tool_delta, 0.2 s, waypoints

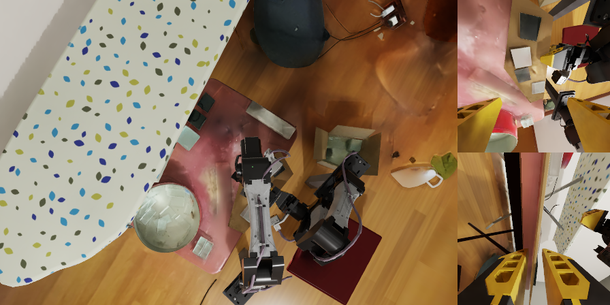R 165 1301 -4, -79 4 61, -8 -100 -5, 18. L 101 1165 11, 15 97 -17, 76 -22 -61, 93. Camera 1304, 1 99 10, 100 -1 0

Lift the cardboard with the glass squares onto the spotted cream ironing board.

R504504501500500505494 L454487479516503489499
